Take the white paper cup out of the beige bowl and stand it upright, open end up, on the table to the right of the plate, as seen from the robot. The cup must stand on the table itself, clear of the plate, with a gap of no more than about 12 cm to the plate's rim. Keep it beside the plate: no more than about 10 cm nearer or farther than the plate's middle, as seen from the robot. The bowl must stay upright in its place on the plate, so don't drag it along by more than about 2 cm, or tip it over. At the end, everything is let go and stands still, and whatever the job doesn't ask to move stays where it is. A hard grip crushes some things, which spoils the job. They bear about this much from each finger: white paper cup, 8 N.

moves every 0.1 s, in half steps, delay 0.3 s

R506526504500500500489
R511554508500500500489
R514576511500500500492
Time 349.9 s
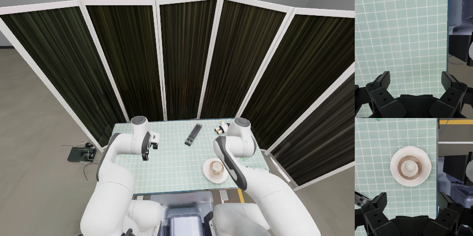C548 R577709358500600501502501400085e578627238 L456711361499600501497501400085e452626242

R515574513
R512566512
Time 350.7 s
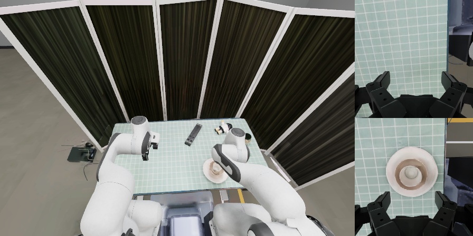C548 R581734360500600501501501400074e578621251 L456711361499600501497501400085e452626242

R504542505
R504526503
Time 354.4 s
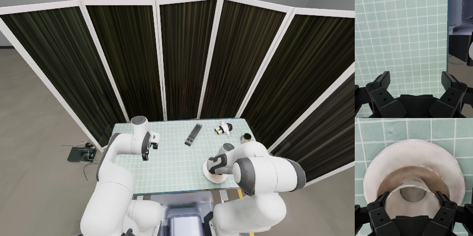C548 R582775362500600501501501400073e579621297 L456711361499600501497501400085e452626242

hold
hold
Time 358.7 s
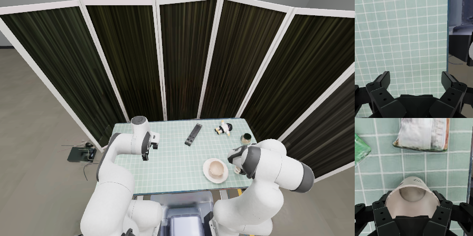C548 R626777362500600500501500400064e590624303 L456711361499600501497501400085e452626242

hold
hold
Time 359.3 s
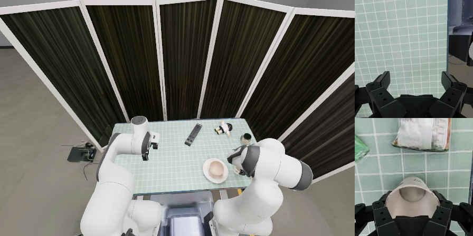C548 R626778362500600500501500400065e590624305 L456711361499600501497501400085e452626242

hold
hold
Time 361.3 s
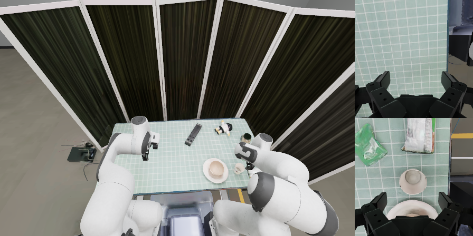C548 R626749362500600500502500400085e584618275 L456711361499600501497501400085e452626242

hold
hold
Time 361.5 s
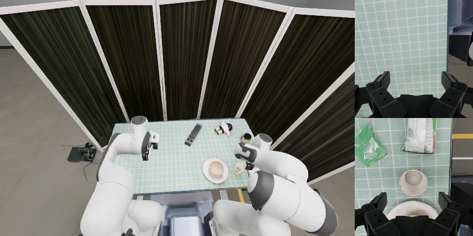C548 R626750362500600500502500400085e585618276 L456711361499600501497501400085e452626242

hold
hold
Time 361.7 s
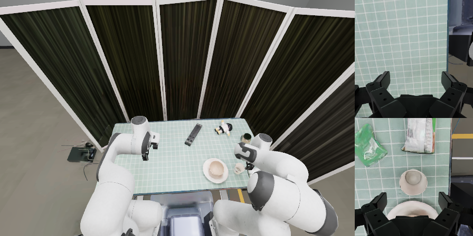C548 R626749362500600500501500400085e585618276 L456711361499600501497501400085e452626242

hold
hold
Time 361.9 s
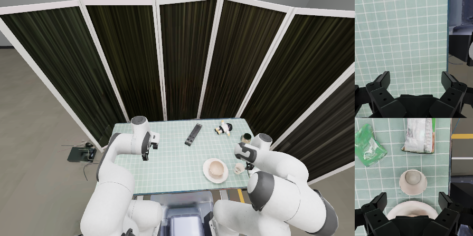C548 R626749362500600500501500400085e584618276 L456711361499600501497501400085e452626242

hold
hold
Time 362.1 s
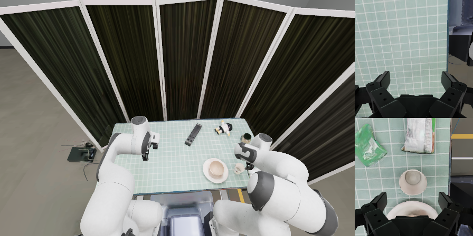C548 R626749362500600500501500400085e584618276 L456711361499600501497501400085e452626242

hold
hold
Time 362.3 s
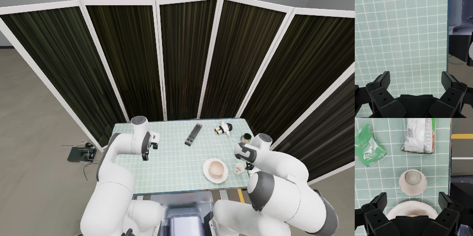C548 R626749362500600500501500400085e584618276 L456711361499600501497501400085e452626242

hold
hold
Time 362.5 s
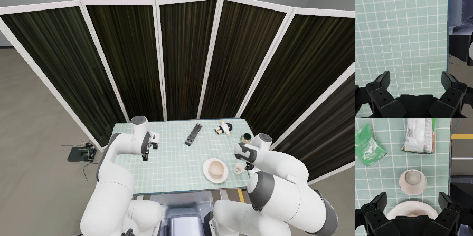C548 R626749362500600500501500400085e584618276 L456711361499600501497501400085e452626242

hold
hold
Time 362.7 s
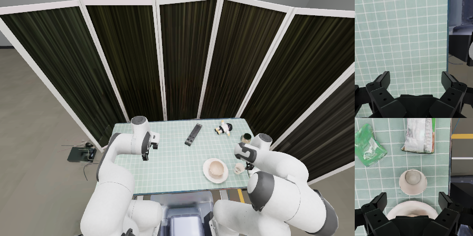C548 R626749362500600500501500400085e584618276 L456711361499600501497501400085e452626242

done
